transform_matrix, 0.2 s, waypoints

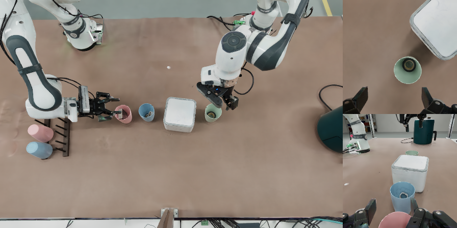R 510 -227 174, -19 90 -40, 98 20 0, 57. L 517 234 232, 11 9 -99, -75 -65 -14, 84. Camera 873 34 1054, -35 -1 -94, 0 100 -2
right matrix: -0.077 0.980 -0.186 0.510 0.396 0.201 0.896 -0.227 0.915 -0.005 -0.403 0.174; gripper: 0.057
left matrix: 0.653 -0.749 0.110 0.517 -0.757 -0.646 0.094 0.234 0.000 -0.144 -0.990 0.232; gripper: 0.084

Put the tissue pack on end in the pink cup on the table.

right matrix: -0.079 0.980 -0.181 0.509 0.403 0.198 0.893 -0.228 0.912 -0.002 -0.411 0.176; gripper: 0.058
left matrix: 0.652 -0.751 0.103 0.517 -0.758 -0.645 0.097 0.234 -0.006 -0.141 -0.990 0.232; gripper: 0.085
